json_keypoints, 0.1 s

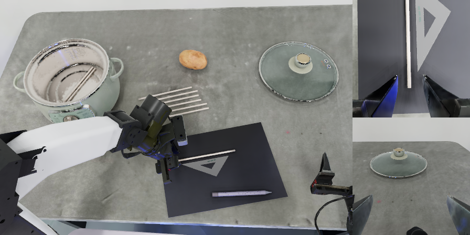R 238 -305 132, 97 -5 -24, -5 -100 -1, 88. L 264 71 30, 9 -41 -91, -97 -23 1, 30. Camera -3 6 720, 49 9 -87, 7 -100 -7
{"right": {"points": [121.6, -299.7, 160.6, 240.8, -251.4, 132.7, 235.4, -359.0, 131.3]}, "left": {"points": [253.5, 119.5, 139.2, 240.2, 64.9, 30.2, 288.5, 76.3, 29.9]}}

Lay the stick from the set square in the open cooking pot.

{"left": {"points": [253.8, 119.5, 132.4, 241.4, 64.8, 23.4, 289.6, 76.6, 23.3]}}
